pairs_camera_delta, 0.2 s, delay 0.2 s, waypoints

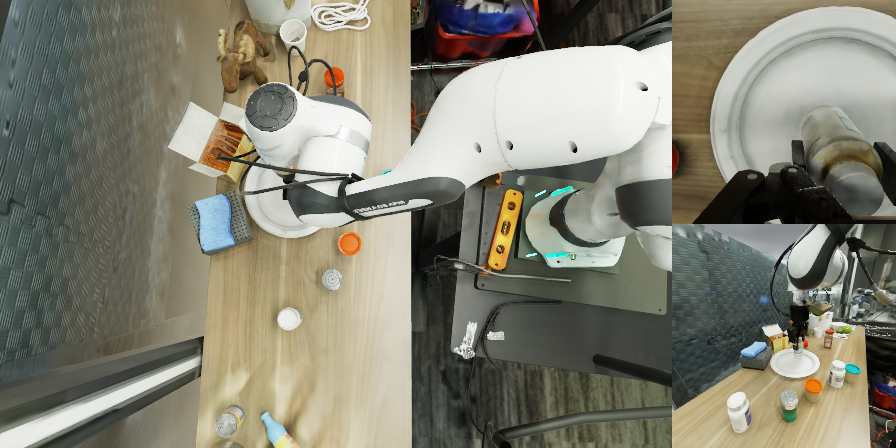R -84 -99 869, 0 15 99, -3 99 -15, 43. Camera 932, -1 -17 -99

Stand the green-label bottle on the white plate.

position x=-14 y=+13 z=+20 rotation rx=-1.2 ry=+0.1 rz=-0.1 grip=-40
